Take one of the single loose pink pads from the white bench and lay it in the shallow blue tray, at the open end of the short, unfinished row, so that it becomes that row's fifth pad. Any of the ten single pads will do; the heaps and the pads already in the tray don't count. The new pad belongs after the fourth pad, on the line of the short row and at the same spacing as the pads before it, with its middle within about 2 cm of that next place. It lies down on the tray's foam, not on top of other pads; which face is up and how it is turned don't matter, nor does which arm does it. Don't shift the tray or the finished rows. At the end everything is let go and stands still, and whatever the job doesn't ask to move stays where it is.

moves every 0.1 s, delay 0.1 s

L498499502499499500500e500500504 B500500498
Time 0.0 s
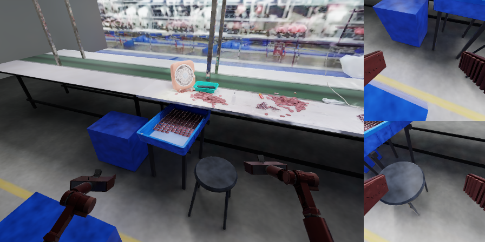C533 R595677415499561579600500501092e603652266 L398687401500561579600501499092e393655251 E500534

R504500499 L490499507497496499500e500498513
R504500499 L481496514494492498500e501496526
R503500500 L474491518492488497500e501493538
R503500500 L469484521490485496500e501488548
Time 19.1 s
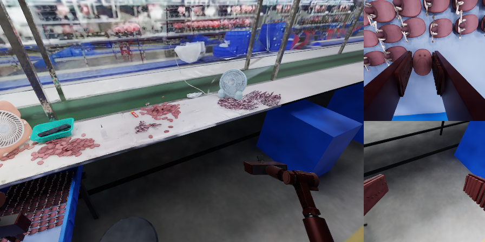C533 R595677415499562579600500501092e603652266 L318714338498600507598500522023e351640247 E500534

hold
L500504501
L500509502501501500500
L500511502
L501511502
L501506502
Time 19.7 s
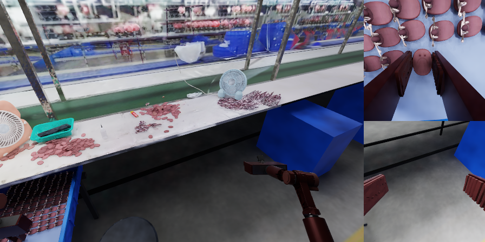C533 R595677415499562579600500501092e603652266 L318717339499600508598500521023e352640247 E500534

L500506501
L500507500
L500505500
L500503500
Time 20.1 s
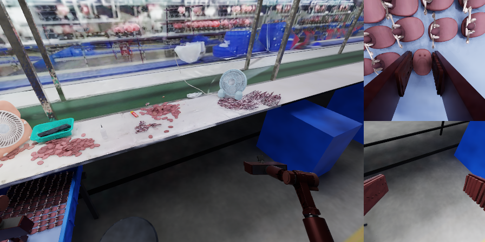C533 R595677415499562579600500501092e603652266 L318720339499600508598499521023e352640248 E500534

L500504501
L500503501
L500502500
L500501500500500501514
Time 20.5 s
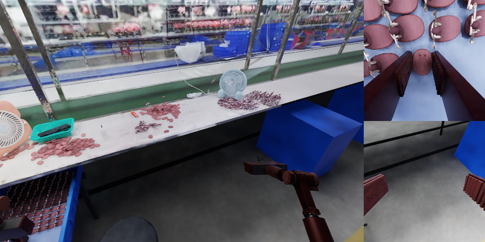C533 R595677415499562579600500501092e603652266 L318722339499600508598499521023e353641248 E500534

L500501500500500501508
hold
hold
hold
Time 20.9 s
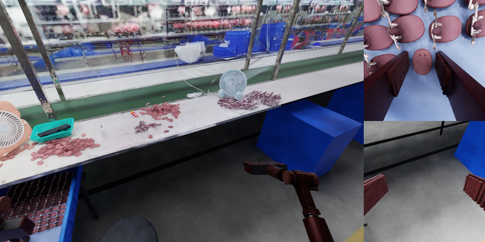C533 R595677415499562579600500501092e603652266 L318722339498600508598500521031e353641248 E500534

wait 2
L500495501
L500491500
L501488500
L500487500
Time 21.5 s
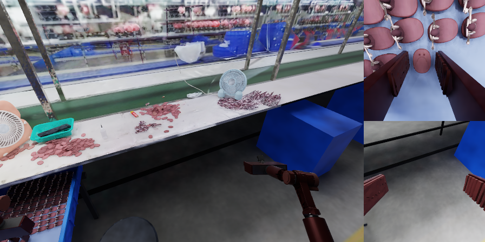C533 R595677415499562579600500501092e603652266 L318720339498600508598500520031e353641248 E500534

L500486501
L500492501
L500497500
hold
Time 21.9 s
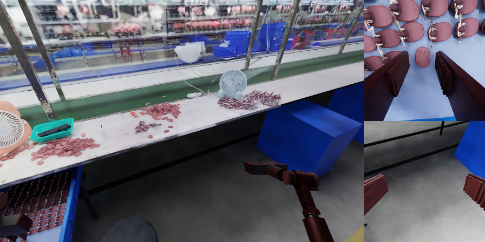C533 R595677415499562579600500501092e603652266 L318716339497600508598501520031e351640247 E500534

hold
L500483499500499499500e494497497
L502447491e482489487
L505422482e474482480
L506436481e479484482
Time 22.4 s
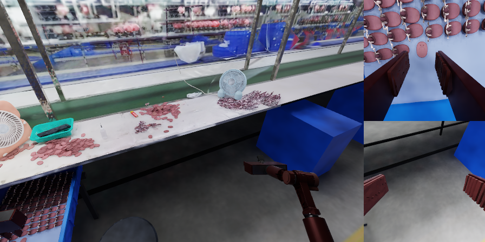C533 R595677415499562579600500501092e603652266 L319701337499600508598500522031e348637244 E500534

L503472490e490493492
L500495497
hold
hold
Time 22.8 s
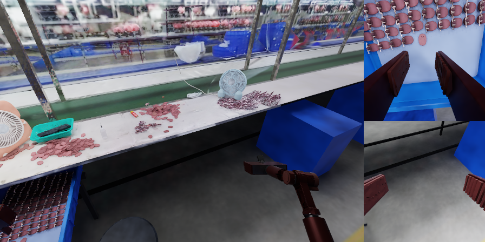C533 R595677415499562579600500501092e603652266 L320689333498600508598500521031e343634240 E500534

hold
hold
hold
hold
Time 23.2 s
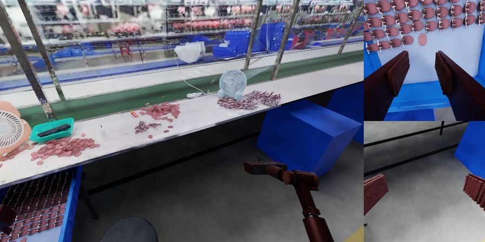C533 R595677415499562579600500501092e603652266 L320689333498600508598500521031e343634240 E500534

hold
hold
hold
hold
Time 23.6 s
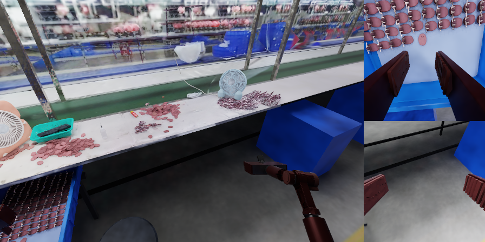C533 R595677415499562579600500501092e603652266 L320689333498600508598500521031e343634240 E500534

hold
hold
hold
hold
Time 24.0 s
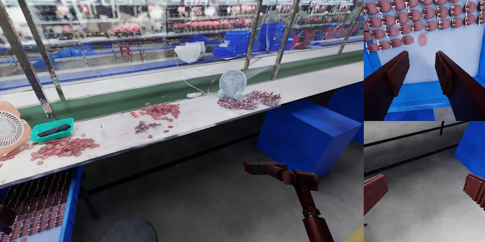C533 R595677415499562579600500501092e603652266 L320689333498600508598500521031e343634240 E500534

done
